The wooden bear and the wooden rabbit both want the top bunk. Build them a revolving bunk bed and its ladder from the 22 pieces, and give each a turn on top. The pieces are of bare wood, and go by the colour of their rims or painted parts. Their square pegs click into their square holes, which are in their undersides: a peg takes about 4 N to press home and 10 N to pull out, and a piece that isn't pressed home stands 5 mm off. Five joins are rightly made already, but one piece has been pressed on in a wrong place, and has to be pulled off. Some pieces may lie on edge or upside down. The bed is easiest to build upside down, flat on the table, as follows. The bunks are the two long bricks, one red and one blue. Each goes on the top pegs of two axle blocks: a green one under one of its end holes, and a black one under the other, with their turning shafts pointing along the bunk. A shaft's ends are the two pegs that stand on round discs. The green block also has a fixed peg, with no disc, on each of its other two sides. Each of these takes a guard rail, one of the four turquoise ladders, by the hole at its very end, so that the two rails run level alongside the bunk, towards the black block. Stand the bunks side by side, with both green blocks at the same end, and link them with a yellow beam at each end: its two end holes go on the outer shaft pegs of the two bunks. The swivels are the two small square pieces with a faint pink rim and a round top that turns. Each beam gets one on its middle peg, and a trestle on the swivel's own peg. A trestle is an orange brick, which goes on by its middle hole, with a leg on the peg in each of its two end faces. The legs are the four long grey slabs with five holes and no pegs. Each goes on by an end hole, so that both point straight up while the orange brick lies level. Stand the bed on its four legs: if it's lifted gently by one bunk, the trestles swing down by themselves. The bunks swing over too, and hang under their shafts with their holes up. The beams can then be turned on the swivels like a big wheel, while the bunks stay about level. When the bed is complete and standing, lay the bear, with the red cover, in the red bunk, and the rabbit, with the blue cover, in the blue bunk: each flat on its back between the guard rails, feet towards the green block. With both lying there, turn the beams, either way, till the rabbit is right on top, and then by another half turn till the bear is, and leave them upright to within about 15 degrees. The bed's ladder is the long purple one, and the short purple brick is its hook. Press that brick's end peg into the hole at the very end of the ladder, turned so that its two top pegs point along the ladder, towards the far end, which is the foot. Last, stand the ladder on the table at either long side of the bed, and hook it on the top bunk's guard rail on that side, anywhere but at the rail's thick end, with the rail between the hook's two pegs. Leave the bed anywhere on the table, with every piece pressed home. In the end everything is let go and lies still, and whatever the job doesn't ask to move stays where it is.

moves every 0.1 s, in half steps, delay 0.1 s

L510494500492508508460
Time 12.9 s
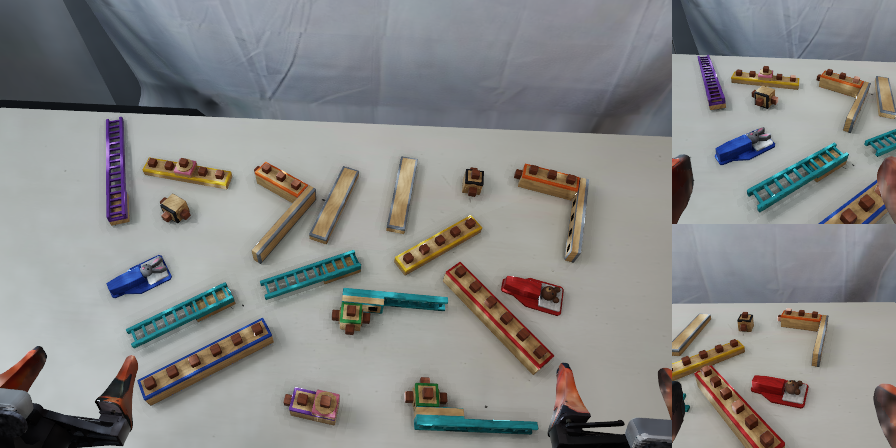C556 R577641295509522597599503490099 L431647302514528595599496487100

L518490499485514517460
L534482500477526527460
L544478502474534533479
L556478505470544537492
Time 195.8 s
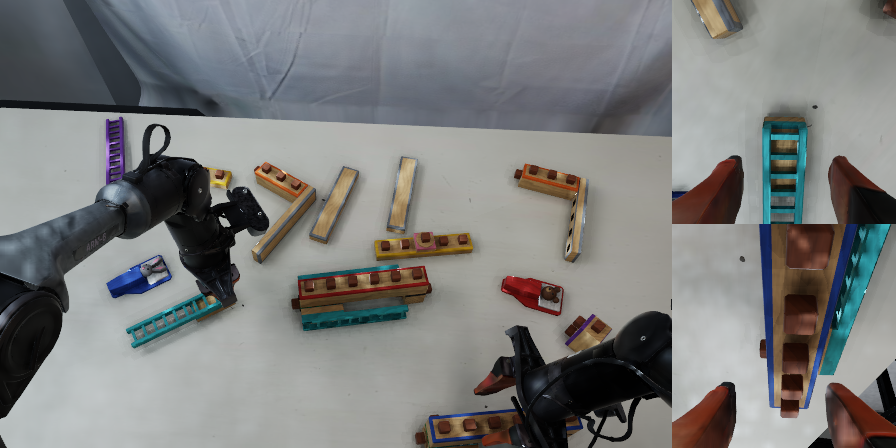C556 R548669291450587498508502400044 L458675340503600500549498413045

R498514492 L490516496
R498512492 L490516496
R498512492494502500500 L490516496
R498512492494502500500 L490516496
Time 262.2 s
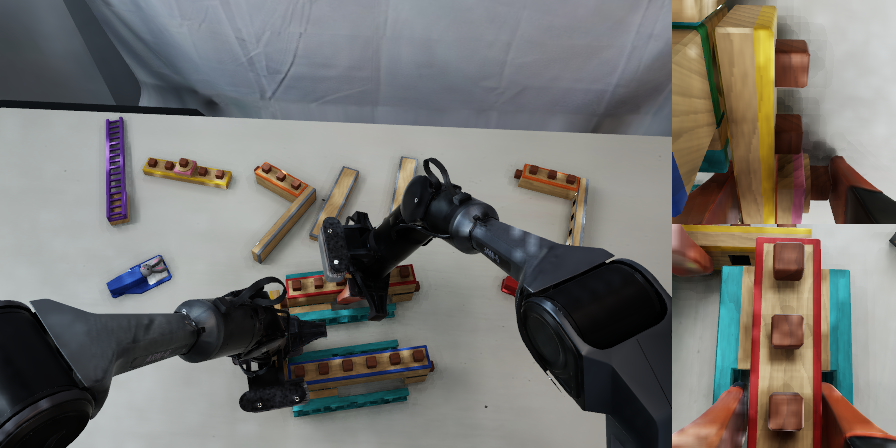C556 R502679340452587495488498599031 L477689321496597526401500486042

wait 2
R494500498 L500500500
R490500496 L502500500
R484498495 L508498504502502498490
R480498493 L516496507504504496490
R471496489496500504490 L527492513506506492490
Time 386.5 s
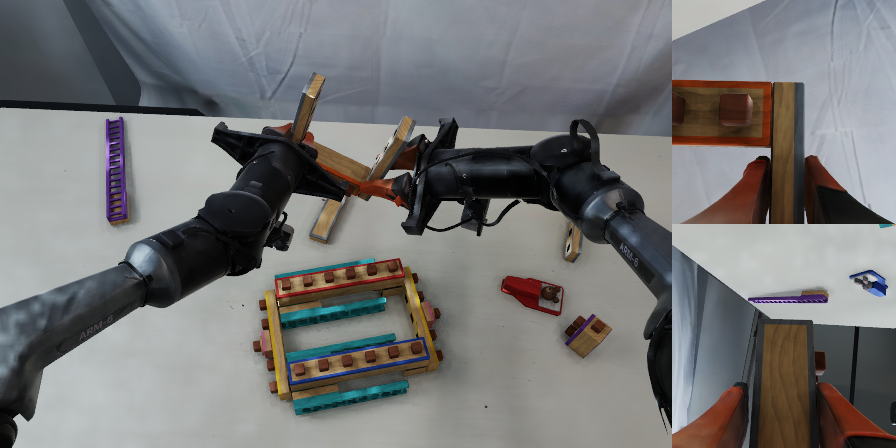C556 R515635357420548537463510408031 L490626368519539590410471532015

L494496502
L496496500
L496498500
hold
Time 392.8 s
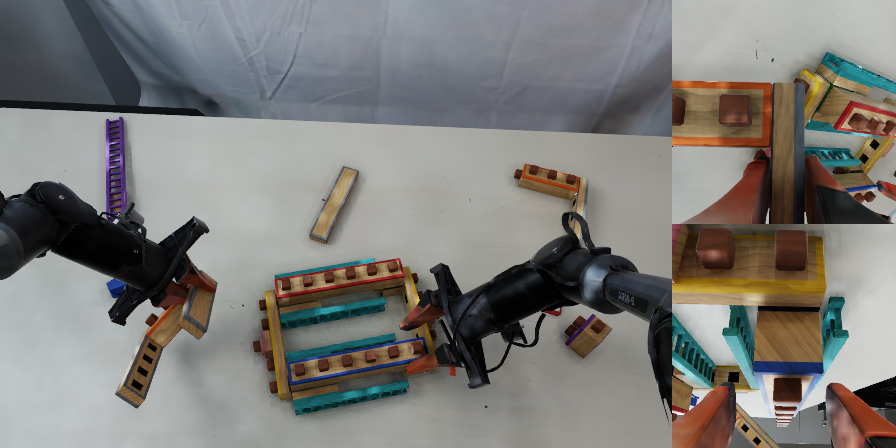C556 R527673314431571487518500402044 L459662329558581504561453564015

L524496493450442460490
L522494495448442458490
L520496501448444458490
L518496503448444456490
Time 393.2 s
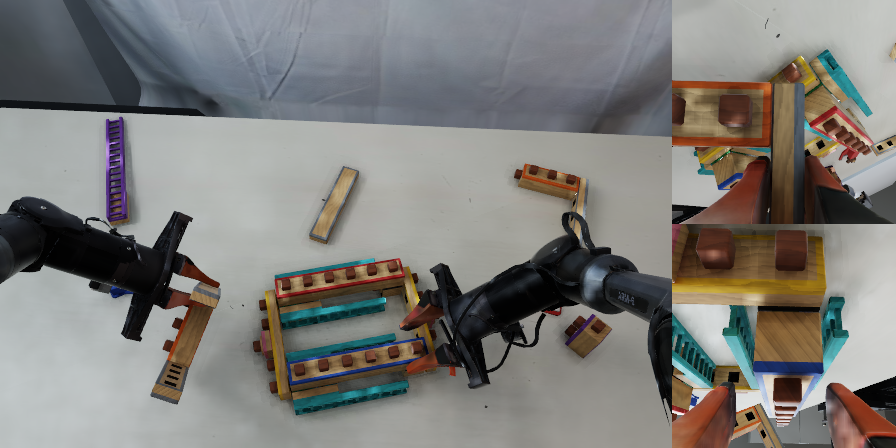C556 R527673314431571487518500402044 L460661330571571507527464589015

L516500507450444456490
L515504511450446456490
L511526512454454458490
L509544512460460462490
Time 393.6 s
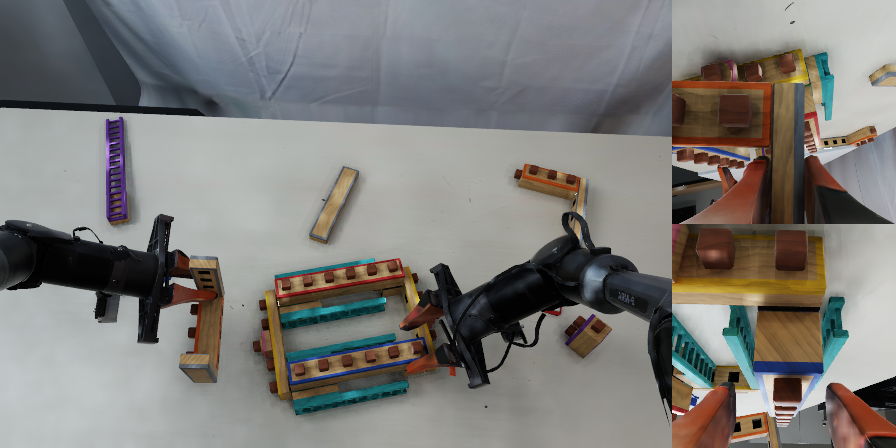C556 R527673314431571487518500402044 L461662332579560513497482598015

L510558504473474473490
L512562497485488483490
L518554495493496488490
L522546497498496492490
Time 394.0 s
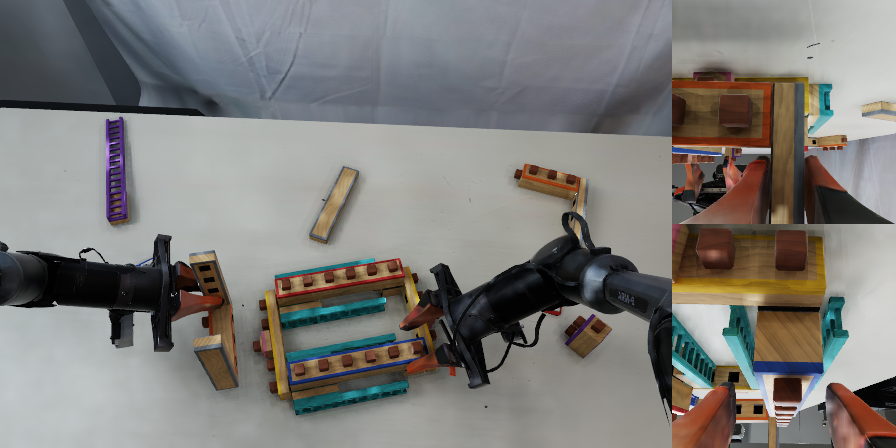C556 R527673314431571487518500402044 L461672333583553516483497598015

L526534499498496492490
L526526499498498494490
L520516497496498494490
L514508495496498494490
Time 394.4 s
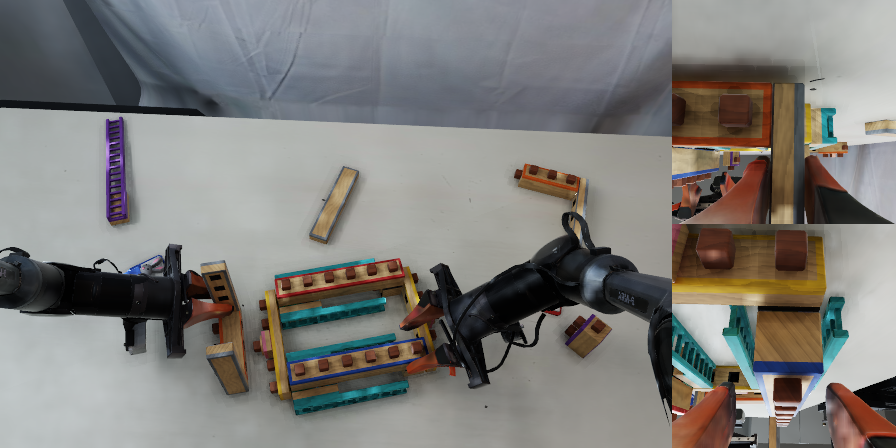C556 R527673314431571487518500402044 L463678333583553517482497598015

L510502496496498494490
L510500496498498494490
L510502496498498494490
L510502496498498494490
L508500496498498494490
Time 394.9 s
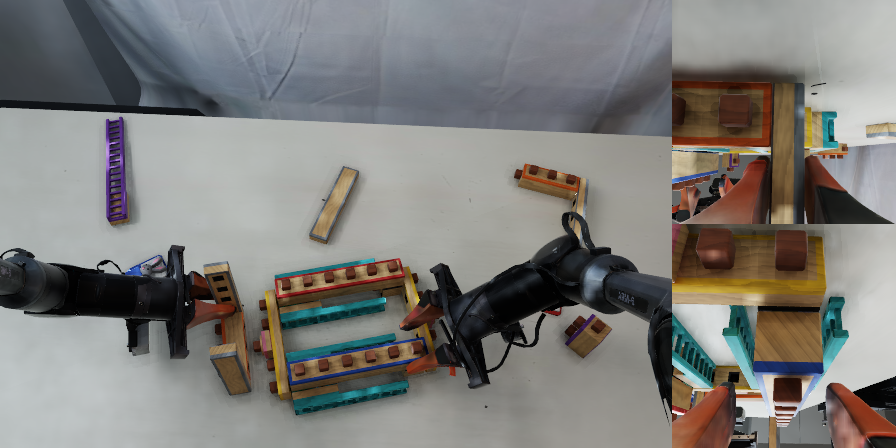C556 R527673314431571487518500402044 L464678334583552517482497598015

L506500496
L506498496
L504496496
L502496498
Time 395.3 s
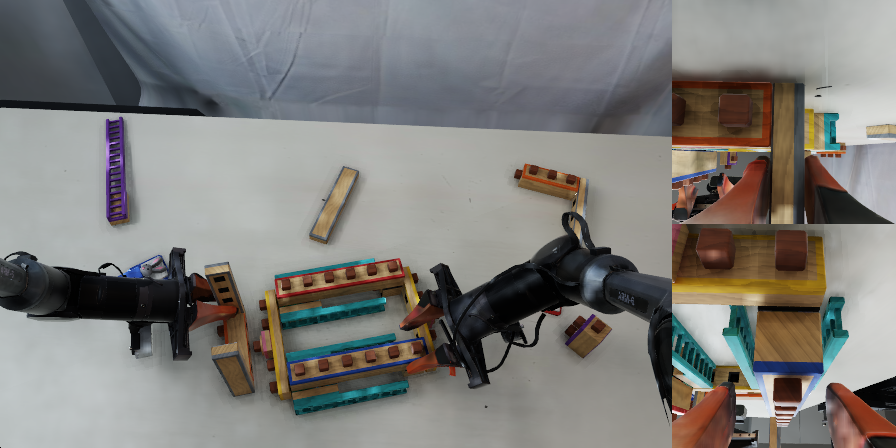C556 R527673314431571487518500402044 L465679333584551517481498598015

hold
hold
hold
hold
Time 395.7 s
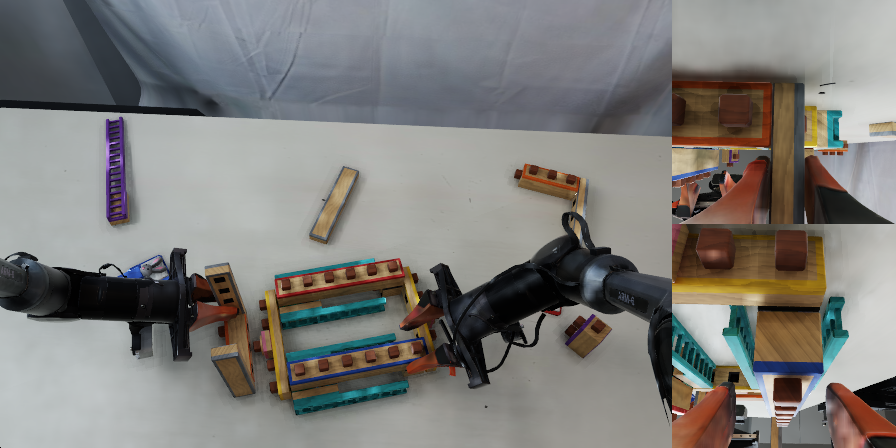C556 R527673314431571487518500402044 L465678333585551517481498598015

R488510497
R478520495
R476524493
R484518497
R486516501
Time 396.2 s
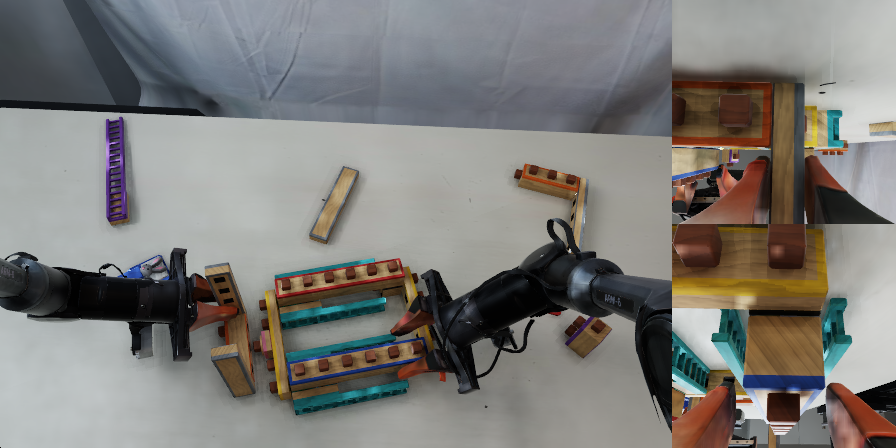C556 R524675313431571487518499402044 L465678333585551517481498598015

R488514501
R488514501
R488514499
R488512499
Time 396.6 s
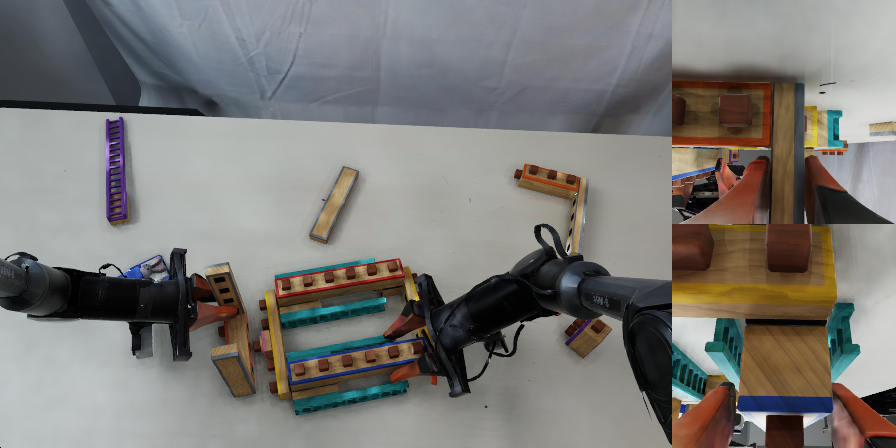C556 R522678313431571487518499402044 L465678333585551517481499598015

R490512500
R492510500
R496508502
R500504500
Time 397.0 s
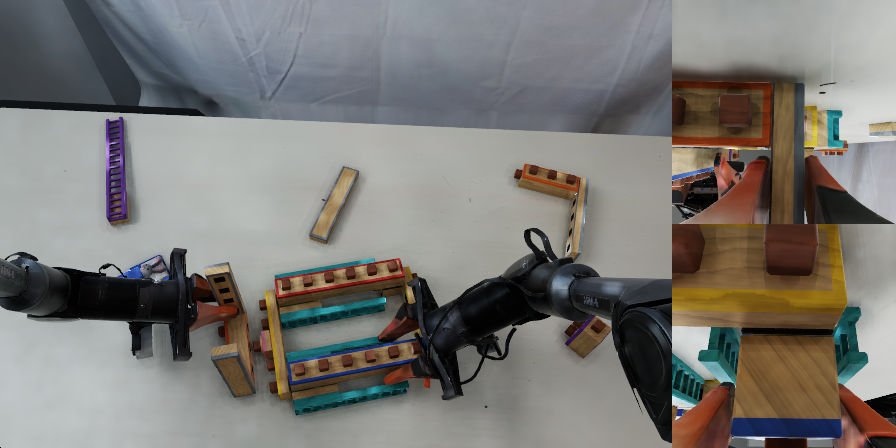C556 R520680313431571487518499402044 L465678333585551517481499598015

hold
R500500500
R500498500500500500460
R500498502500500500460
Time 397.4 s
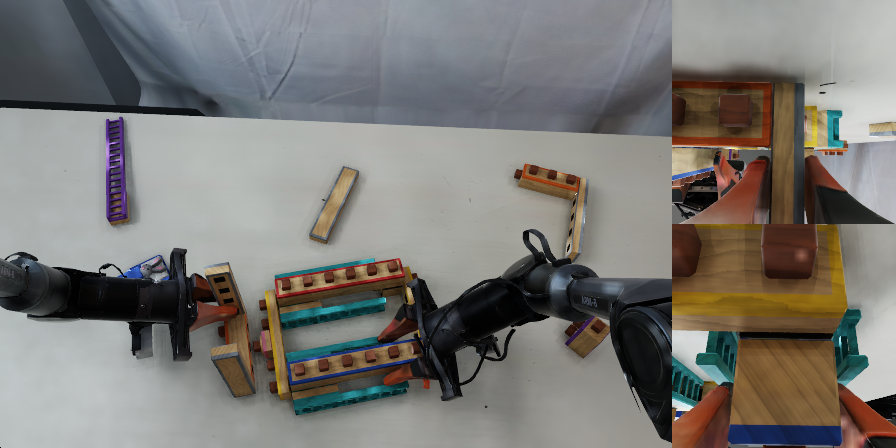C556 R520680313431571487518499402038 L465678333585551517481499598015

R500498500500500500469
R500500500500500500469
R500500500500500500469
R500498500
R500500500
R500500500
hold
L502500500498502500490
L504500500
L506500502
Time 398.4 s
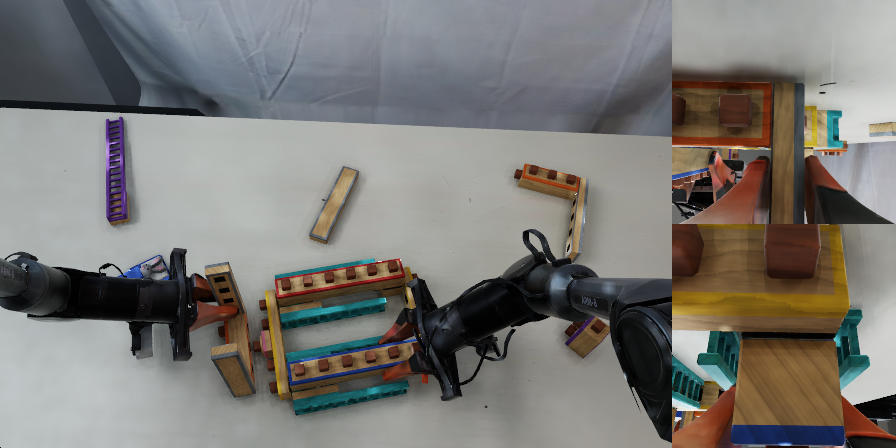C556 R520680313431571487518499402031 L465678333585551517481499598015

L508502502
L508502500
L508502500
L506502500
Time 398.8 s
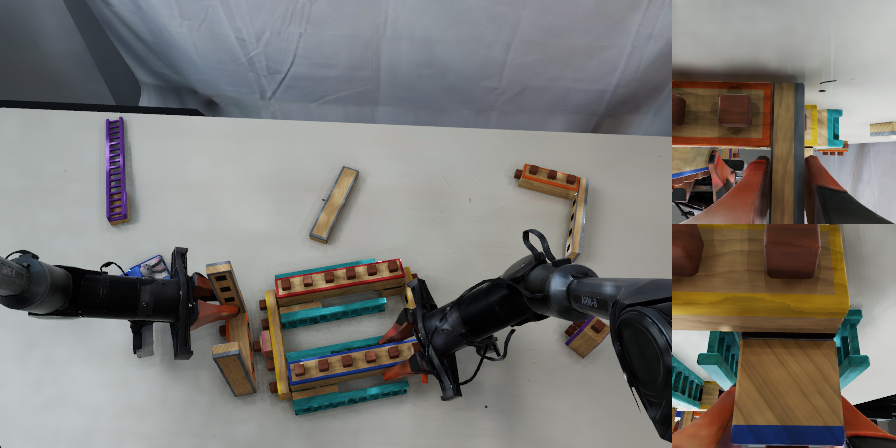C556 R520680313431571487518499402031 L465678333585551516481499598015

L506502500
L508502502
L508504502
L508504504
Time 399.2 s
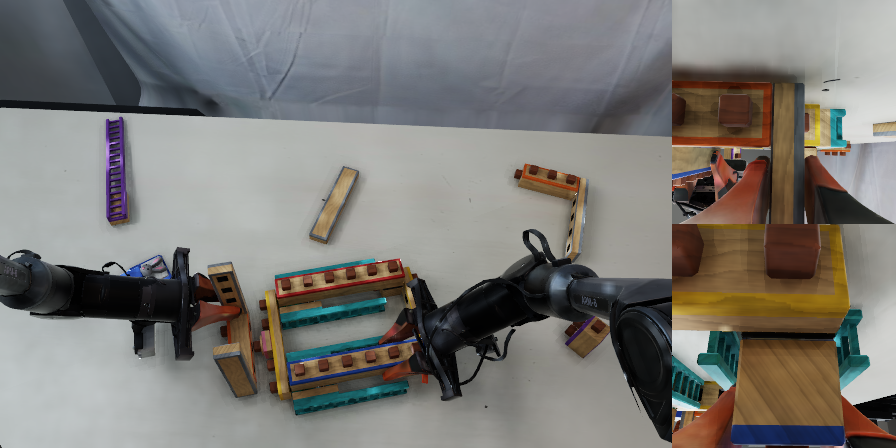C556 R520680313431571487518499402031 L466678333585551516482499598015

L506506506
L504506504
L504504504
L504504504
L504504504
L504504504
L504504504
L504504504
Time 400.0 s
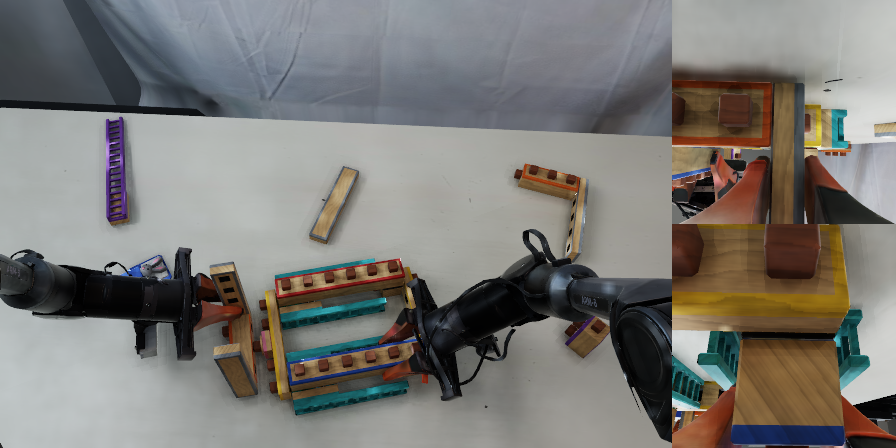C556 R520680313431571487518499402031 L467679333585551516482500598015

hold
hold
hold
hold
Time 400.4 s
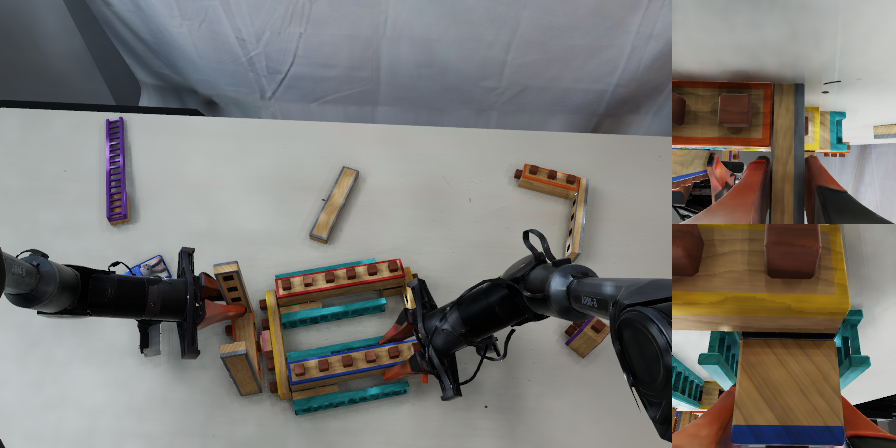C556 R520680313431571487518499402031 L468679334585551516482500598015

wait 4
L502498498
L508498500
R498498498500498502490 L512496499
R496496494 L514496501498500498490
R494492490498494504490 L518492499498500494490
R491490486496492506490 L520488497498498492490
R487488483496492508490 L522484499498500492490
R485486481496490508490 L524482499498504490490
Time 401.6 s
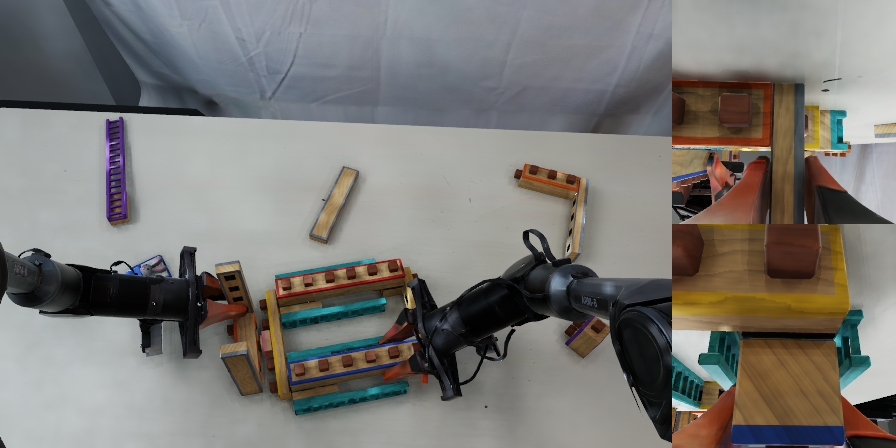C556 R520680313431571487518499402031 L468679334585551516482499598015

R485486481496490508490 L522484497496502490490
R487486481496490508490 L520484497496500490490
R485486479496490508490 L518482495496498490490
R485484479496490508490 L518480495496496490490
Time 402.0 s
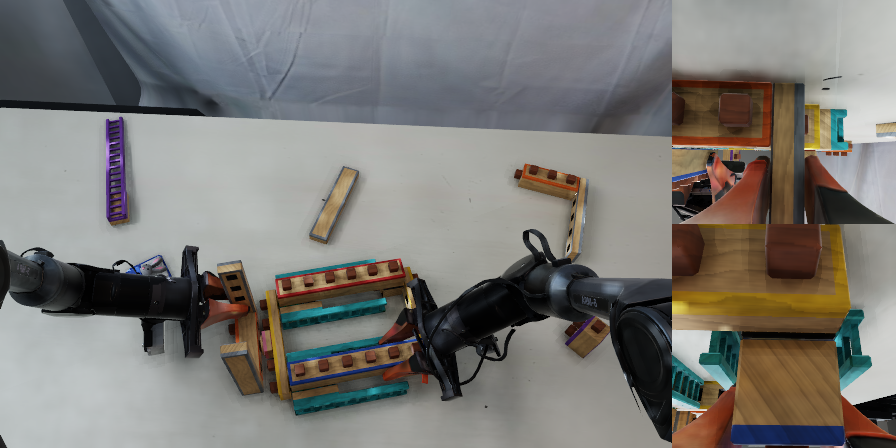C556 R520680313431571487518499402031 L469679334585550516482499598015

R485484479496490508490 L518482495496498490490
R485486479496490508490 L518482495496500490490
R489488484496492506490 L512486495498500494490
R491492488498494504490 L508490498
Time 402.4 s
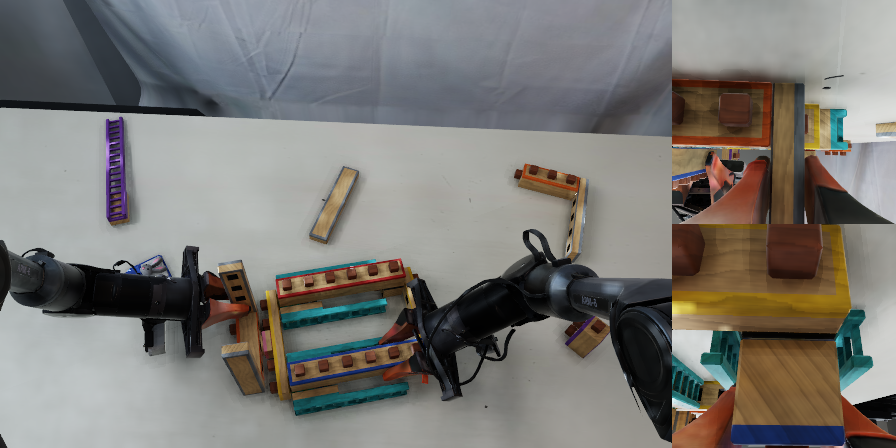C556 R520680312431571487518499402031 L469679334585550516482500598015

R496496494498496502490 L502496498498500498490
R498498498500498502490 L498498498500500500490
R500500502500500500490 L496502498500500502490
R500500504 L492504498
R502502506502502498490 L490504498500500504490
R502502506 L492504498
R502502506 L492504498
R502502504 L492504500
R502502506 L492504498
R502502506 L492504498
R502502504 L492504500
R502502504 L494504500
R502500504 L494504500
R502500504 L496502500
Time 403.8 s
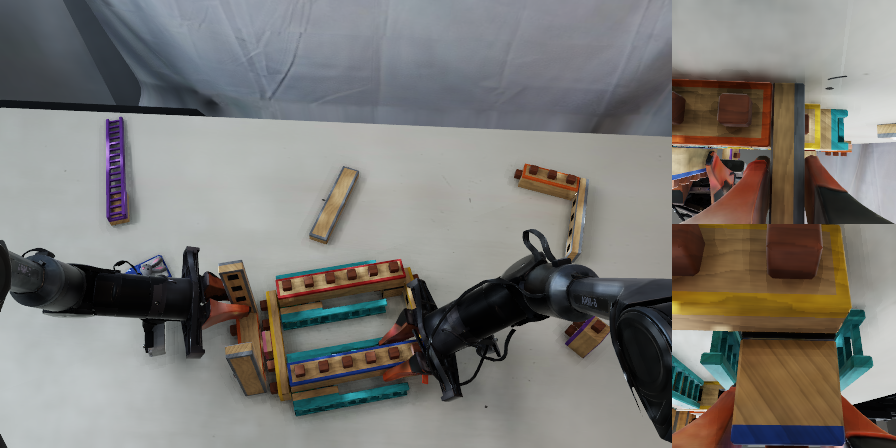C556 R520680312431571487518499402031 L469679334585550515482500598015

R502500504 L496502500
R502502504 L496502500
R502502504 L496502500
R502500504
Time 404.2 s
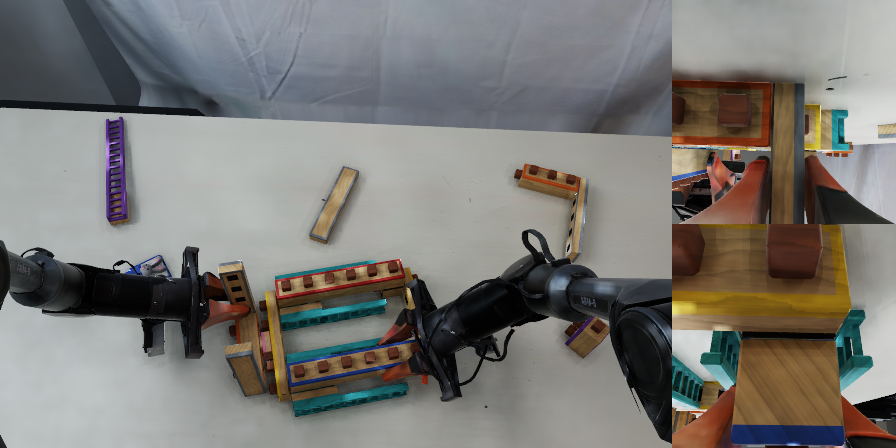C556 R520680312431571487518499402031 L469679334585551515482500598015

R502500504
R502502502
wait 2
R500500500
L500500500498500500490
L500498500498500500515
L500498500498500500515
L500498502500500498511
hold
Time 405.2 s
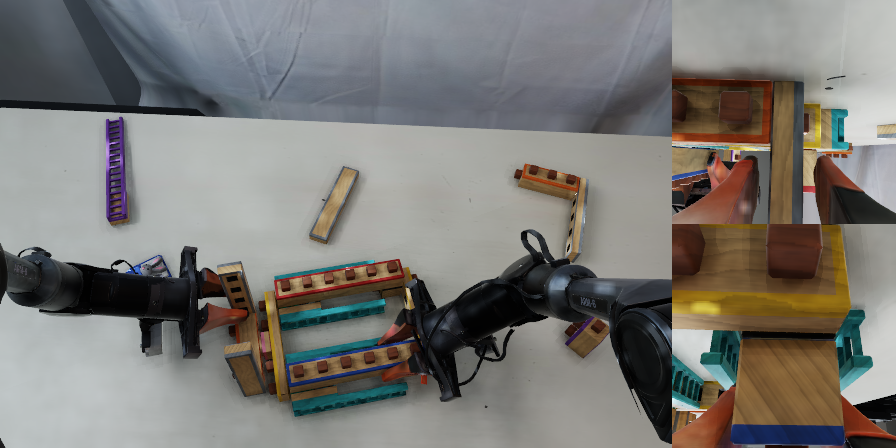C556 R520680312431571487518500402031 L468679334585551515482500598029

L504502500
L506502500
L488492497
L472482495
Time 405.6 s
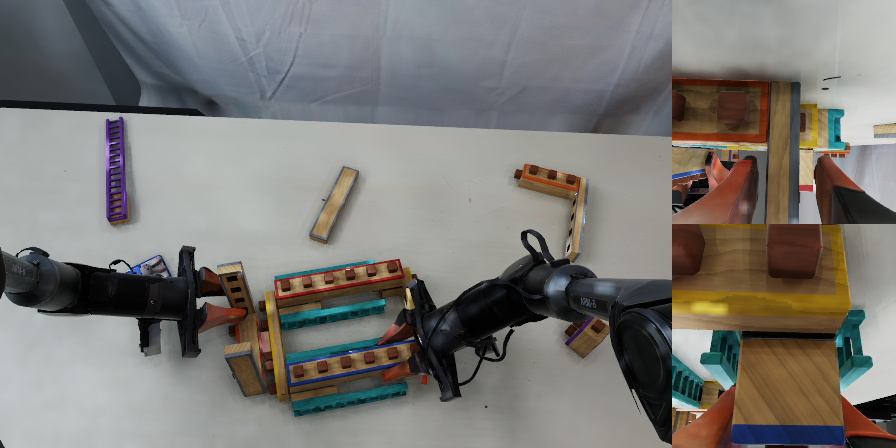C556 R520680312431571487518500402031 L468678334585551515482500598029

L446466491502506502500
L425454485504512508500
L439472485509532522516
L457494486514548533516
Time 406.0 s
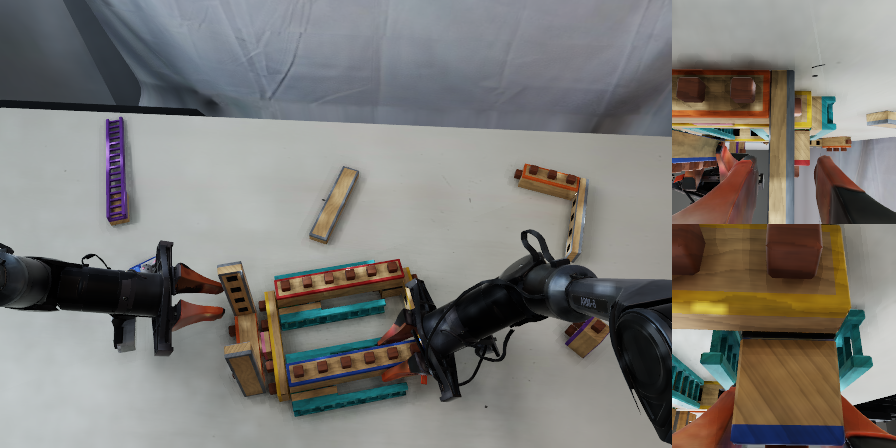C556 R520680312431571487518500402031 L459673332584553513486498599033

L476512495516556543508
L482518501520556547500
L485520517524554549500
L483520531528552551500
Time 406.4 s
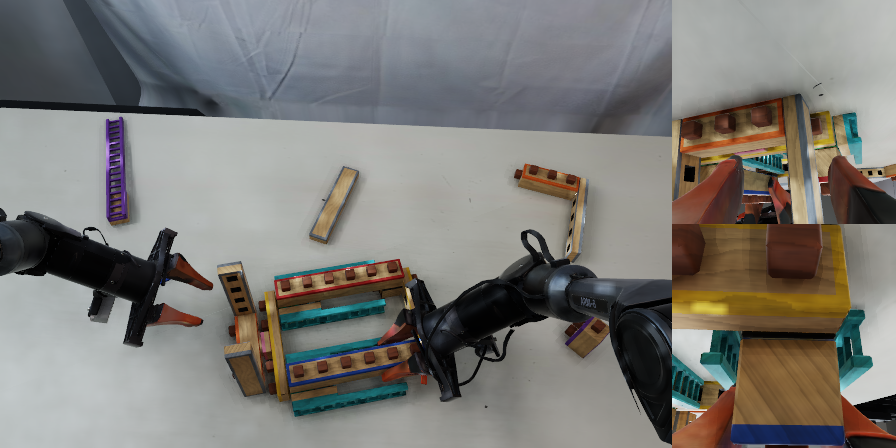C556 R520680312431571487518500402031 L454674331572569494519489598044

L482520549532550551500
L481522561536548550500
L485522575538546550500
L490522583542544550500
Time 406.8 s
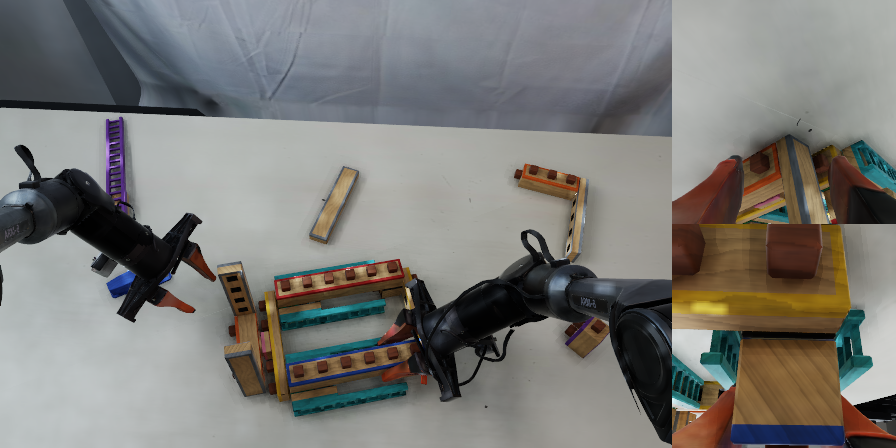C556 R520680312431571487518500402031 L452677338548587490551482584044

L498516594546544548500
L507512602548544544500
L521508611552544540500
L531504617554544538500
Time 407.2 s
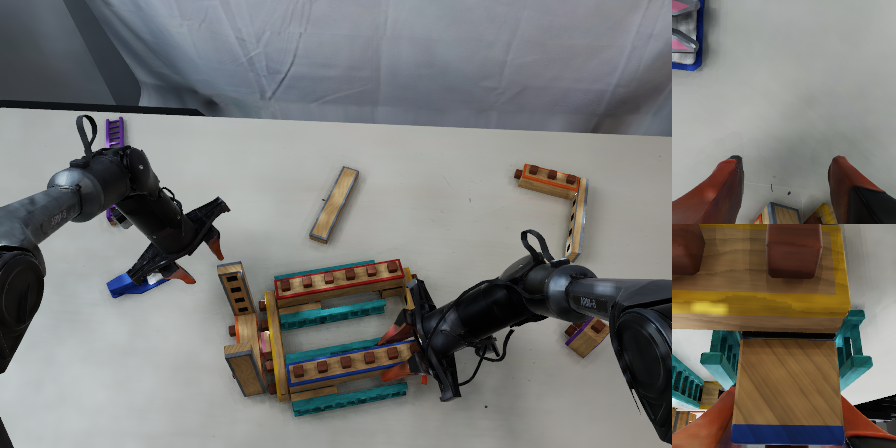C556 R520680312431571487518500402031 L453680353520598505578481559044

L550500618556546533500
L564496617558548531500
L583492614557552525500
L597490610557554521500
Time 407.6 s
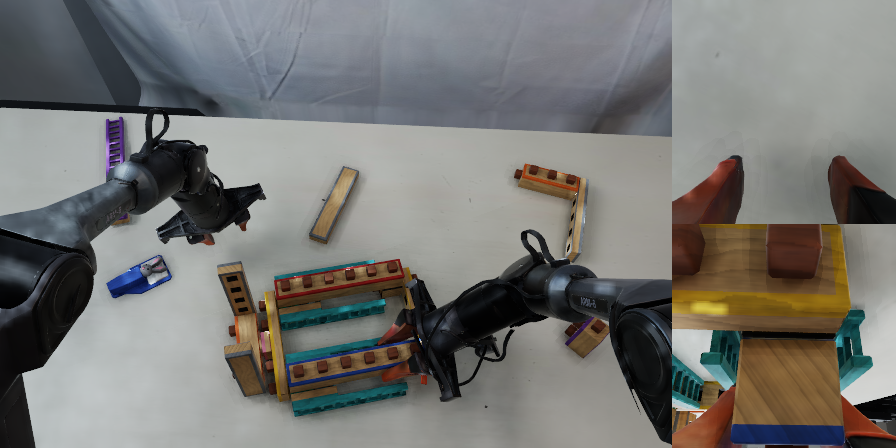C556 R520680312431571487518500402031 L461681370507596529594484530044

L617490597557556517500
L630488588557560515500
L643488571555560513500
L649486559553560510500
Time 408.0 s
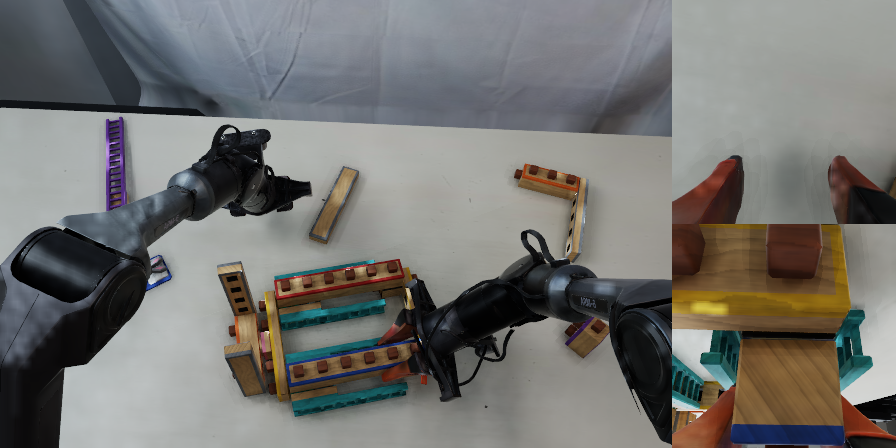C556 R520680312431571487518500402031 L477681382509587549599490500044

L634484542544552506500
L617484529536544502500
L591486520528534501500
L575488515524528499500
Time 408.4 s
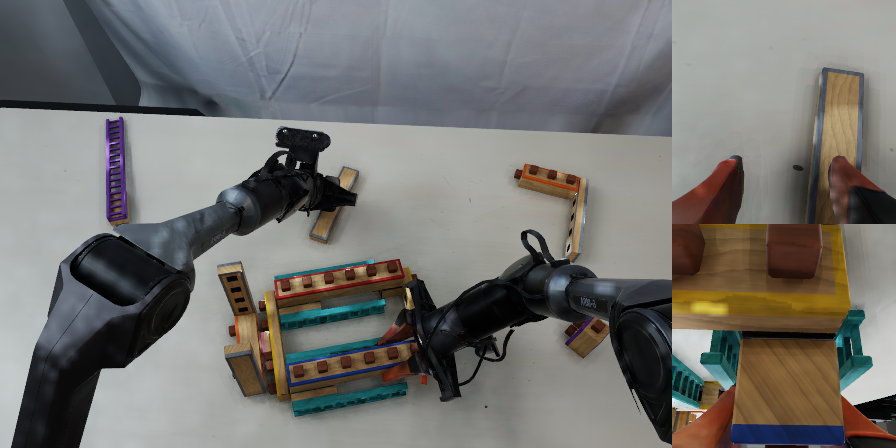C556 R520680312431571487518500402031 L497681388521575562595498470044

L553494516516520497500
L541500518512512497500
L529498515508508498500
L522494509506506494500
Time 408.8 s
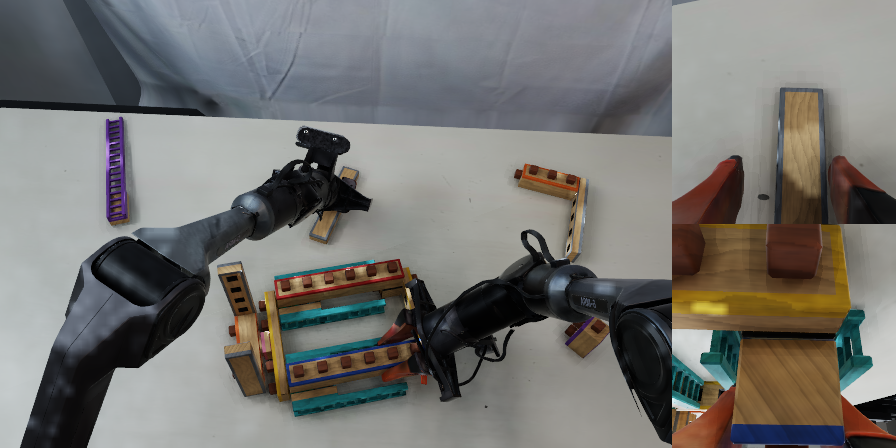C556 R520680312431571487518500402031 L502682390524572565593502463044

L520492505506504496500
L518490505506504496500
L518490505504504494500
L518490503504504494500
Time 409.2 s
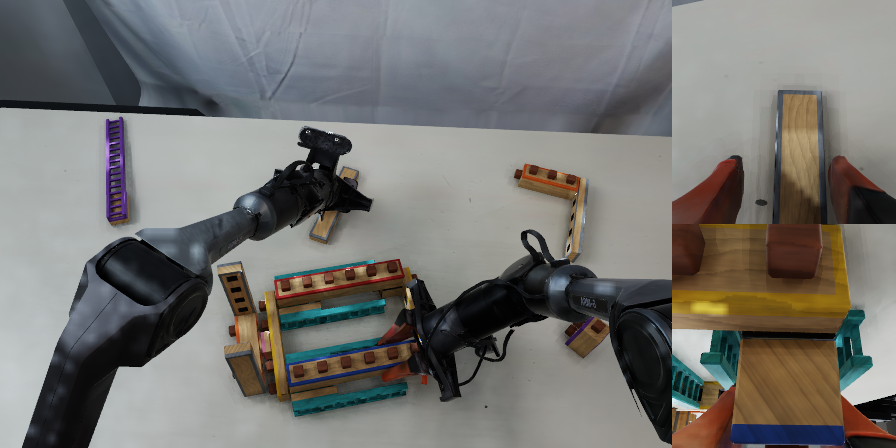C556 R520680312431571487518500402031 L502683390524572565593502463044

L516492503504504496500
L512494501
L506496502
hold
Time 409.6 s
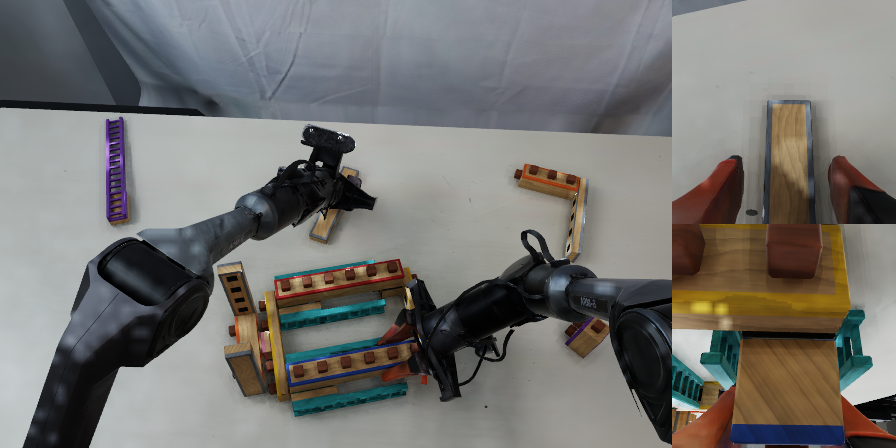C556 R520680312431571487518500402031 L504681391527571565592501461044

hold
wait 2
L503512512
L505522522500498498500
L505528524
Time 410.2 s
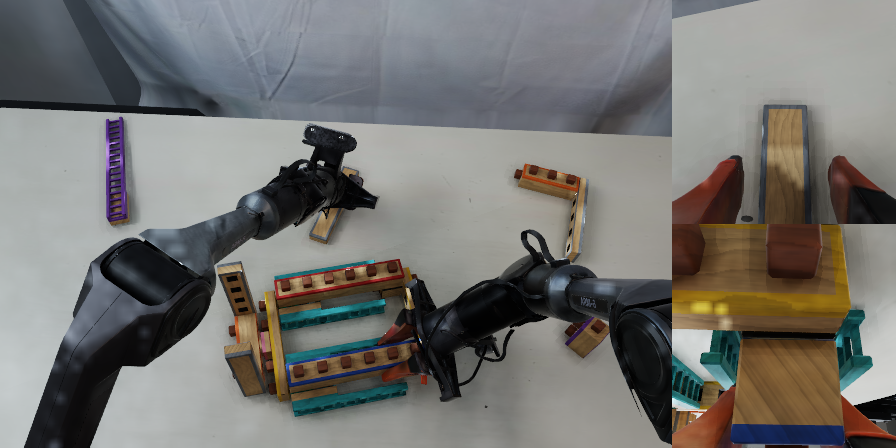C556 R520680312431571487518500402031 L505682392528570566592500461044

L501522516
L499518514
L499514514
L497514514
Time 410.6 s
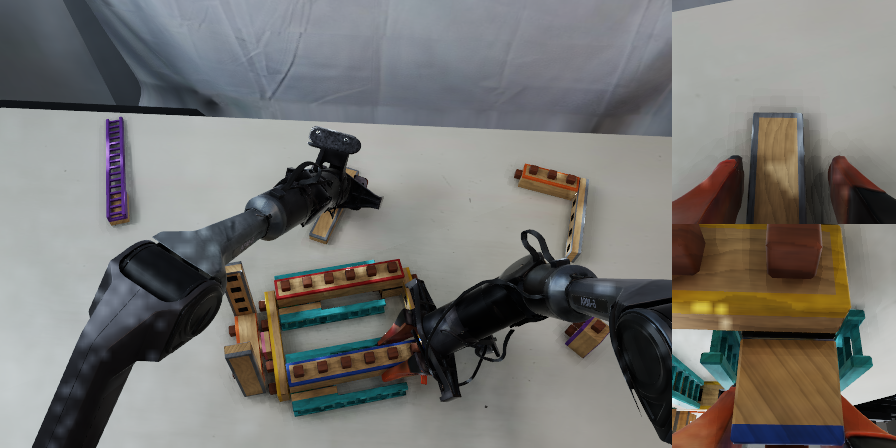C556 R520680312431571487518500402031 L507686395529569566592499461044

L493516512
L490516510
L492518508
L492516508
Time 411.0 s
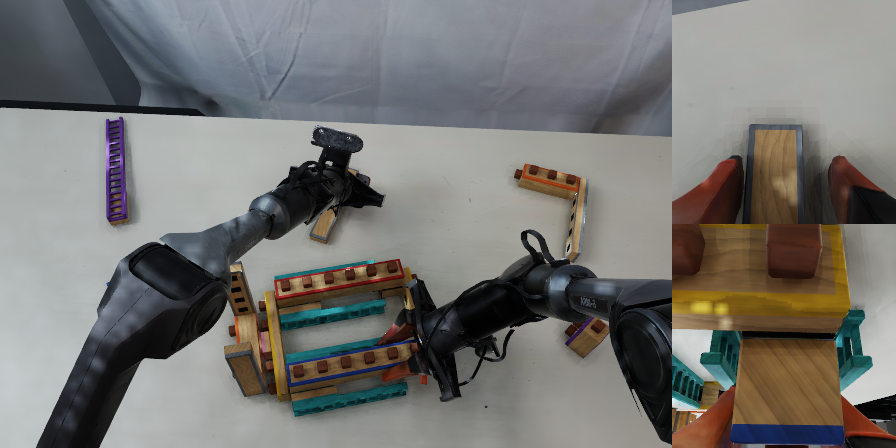C556 R520680312431571487518500402031 L508688397529569566592499461045

L490510506
L490506502
L488504501
L488502501
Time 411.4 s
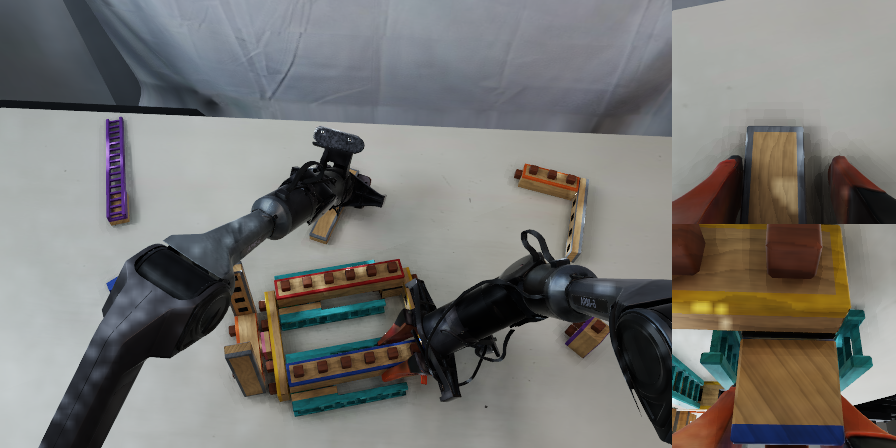C556 R520680312431571487518500402031 L509689397529569566592499461045

L488502501498498502460
L488502501498498502460
L490502498498498502469
L492502498498498502469
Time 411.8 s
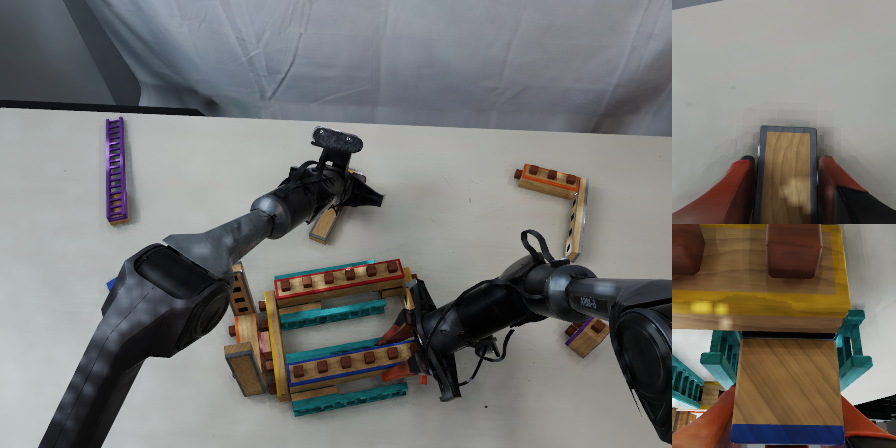C556 R520680312431571487518500402031 L508689397528570566592499461031

L494502498498498502469
L494502498
L494502498
L496502498
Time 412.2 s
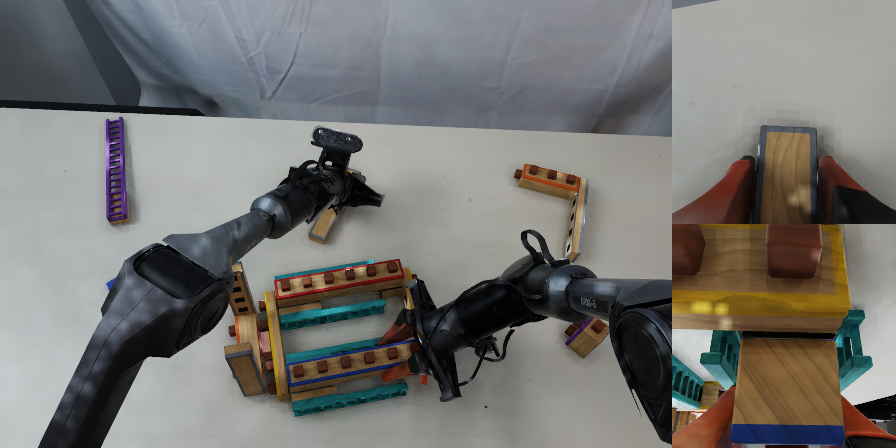C556 R520680312431571487518500402031 L508689397528570566592499462031

hold
hold
hold
R500500500500500500514
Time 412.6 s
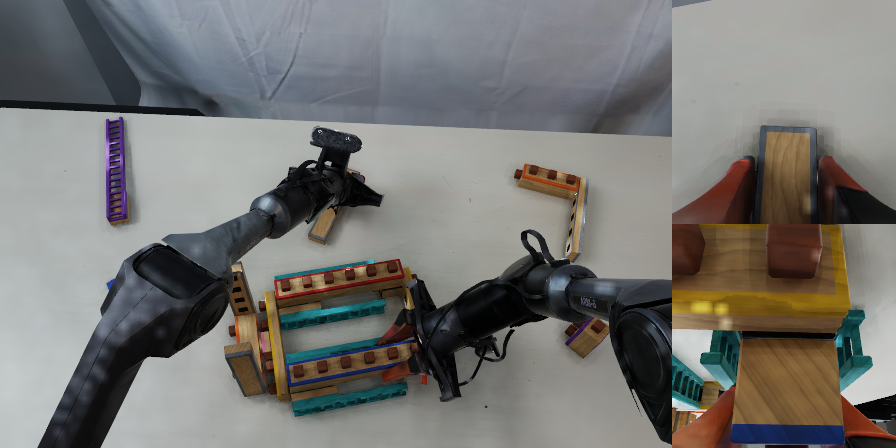C556 R520680312431571487518500402031 L507689397528570566593499462031

R500500500500500500515
R500498500498500500512
R496496494
R496496494
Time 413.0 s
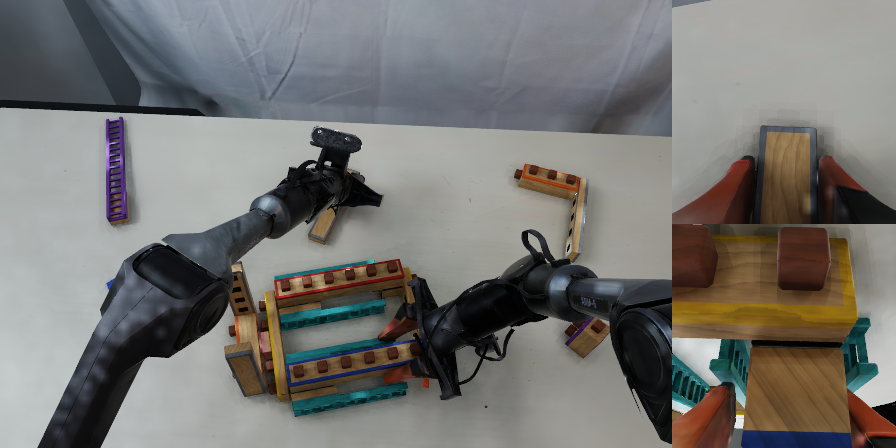C556 R520680313432572489517500401044 L507689397527570566593499462031

R496496494
R496496494
R508482500 L500492500
R522470505500498502500 L500484500
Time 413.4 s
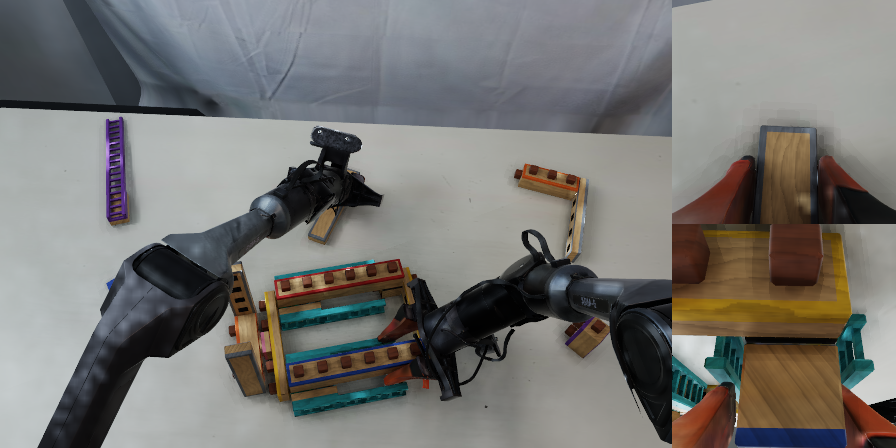C556 R520680313431572487517499401044 L507689397527570566593499462031

R549442514504500502500 L500472500
R567424519506500502500 L502458502
R594438540519494487500 L506446504
R613464557529486473500 L510436506504502496490
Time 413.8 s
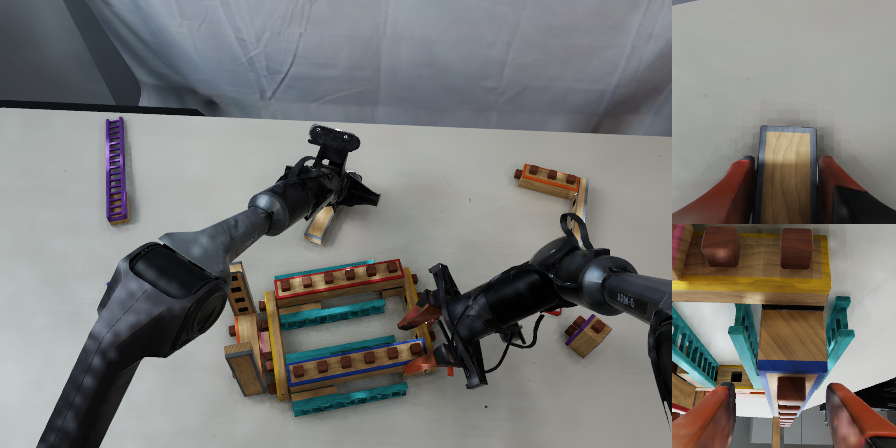C556 R530670316432572490518503402044 L505687396525573564593501463031

R624498576538478460500 L514434505506502494490
R626520586544474454500 L516434507506502494490
R627530594546470452485 L516440507506502492490
R627540602546468450485 L516446507506502494490
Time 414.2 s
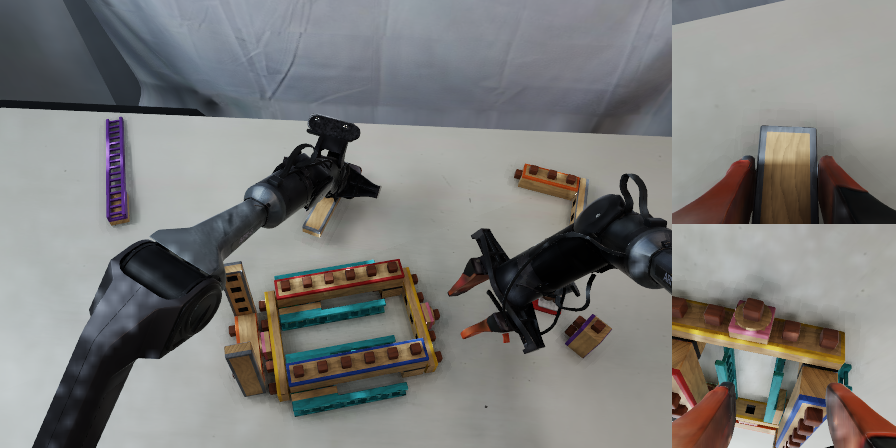C556 R550670329451587499533518407038 L505681396525573564593501463031

R629538608546466448492 L516456507506502494490
R629532610546464446500 L514464507508502494490
R627526614545462444500 L516468507508502494490
R628520618543460444500 L516470507506502494490
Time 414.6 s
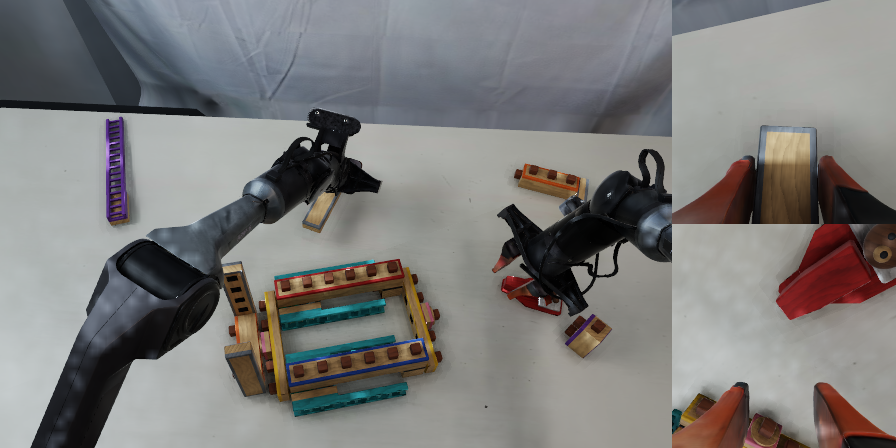C556 R568674342472595511553525419030 L505679396525573564593501463031

R626512618541458442500 L516472507506502494490
R626504618541456442500 L516472507506502494490
R617496615537456442500 L514476505506502494490
R611490611535458444500 L510482504504502496490
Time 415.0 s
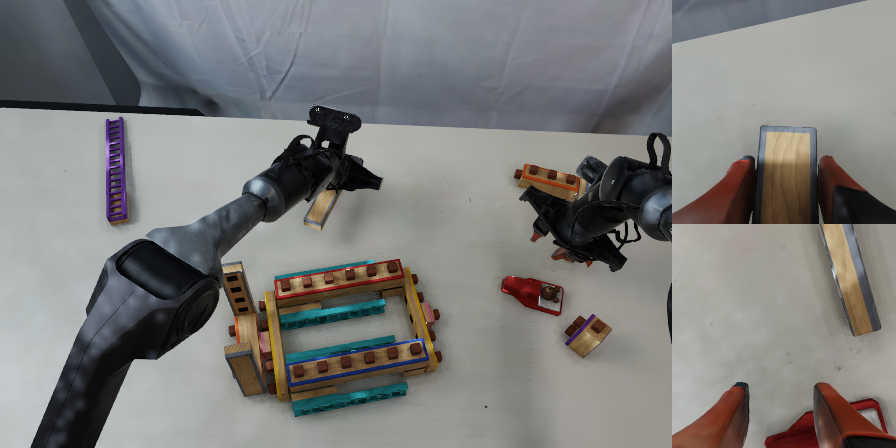C556 R590676362499596530579519442030 L506677397526572564593500463031

R590488594528464453500 L508488504
R574488581524468461500 L504492504
R553490564519476469500 L504496502
R543490554517480475500
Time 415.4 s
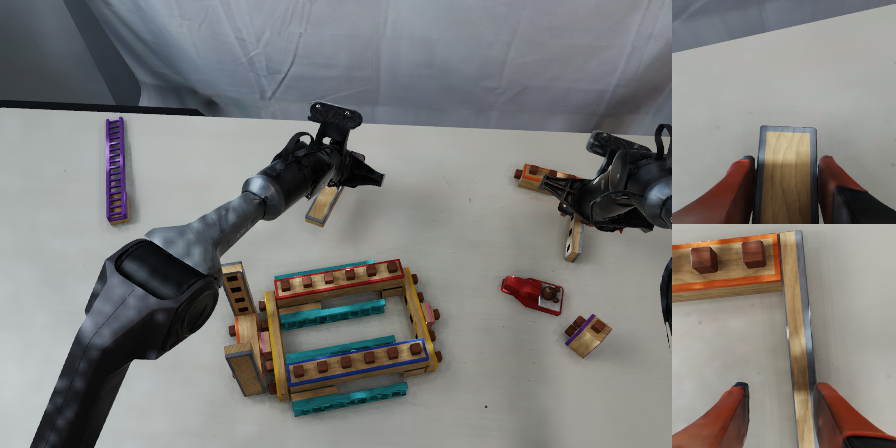C556 R601676373512591540590507457030 L507676397527571565593500462031

R528498543513486483500
R520506535509490488500
R511504528508494494500
R507500522508496496500
